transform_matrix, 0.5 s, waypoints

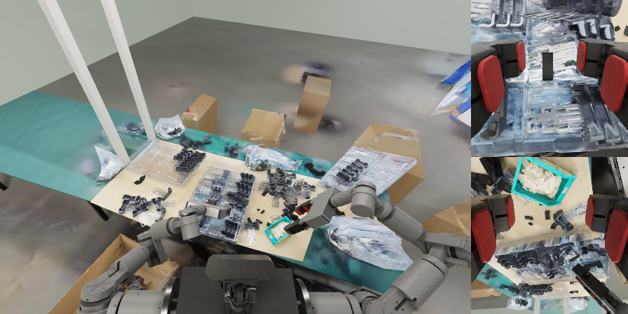R 418 -305 238, 22 31 -93, -81 58 0, 106. L 536 82 145, 53 -24 -81, -33 -94 6, 83. Camera -116 28 1238, 70 -2 -71, 0 -100 3
right matrix: -0.541 -0.813 0.216 0.418 -0.753 0.582 0.306 -0.305 -0.375 0.003 -0.927 0.238; gripper: 0.106
left matrix: 0.782 -0.333 0.527 0.536 -0.238 -0.941 -0.242 0.082 0.577 0.064 -0.815 0.145; gripper: 0.083

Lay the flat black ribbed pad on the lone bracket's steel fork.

right matrix: -0.535 -0.816 0.219 0.419 -0.754 0.578 0.313 -0.303 -0.382 0.002 -0.924 0.239
left matrix: 0.777 -0.330 0.537 0.538 -0.235 -0.942 -0.239 0.082 0.584 0.059 -0.809 0.141; gripper: 0.056
